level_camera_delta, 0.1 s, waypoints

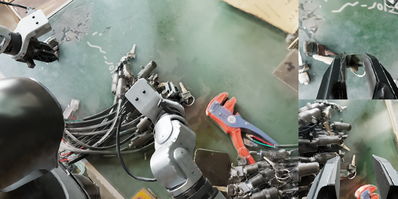R 29 639 335, -9 56 83, 66 -59 47, 39. L -234 686 464, 54 79 29, 54 -6 -84, 21. Camera 758, 0 90 45, 100 0 0

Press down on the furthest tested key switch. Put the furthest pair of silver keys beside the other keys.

R500500500500500500501 L473505506499502508479
